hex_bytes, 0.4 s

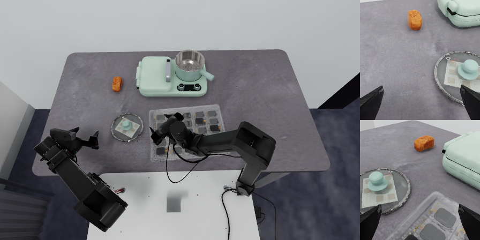R -83 799 422, -65 36 66, 70 -5 71, 88. L -388 781 365, 17 47 86, 98 1 -19, 88. Camera 916, 1 88 48, 100 -2 0

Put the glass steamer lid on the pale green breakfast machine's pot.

8866709C794479D7AB000800800800800800800000
